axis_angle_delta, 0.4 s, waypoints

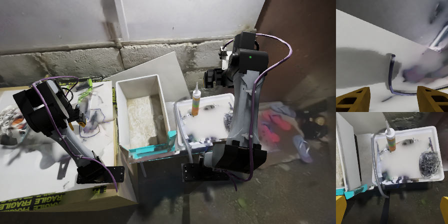R 272 -273 306, 45 0 -90, 0 -100 0, 93. L 231 375 32, -28 -15 -95, 29 -96 6, 45. Camera -159 -44 855, 49 -3 -87, -4 -100 1

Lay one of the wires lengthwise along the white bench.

left position: 0.6 0.4 -1.6; rotation: 0.57 -0.82 0.03 1.7; gripper: 4.4
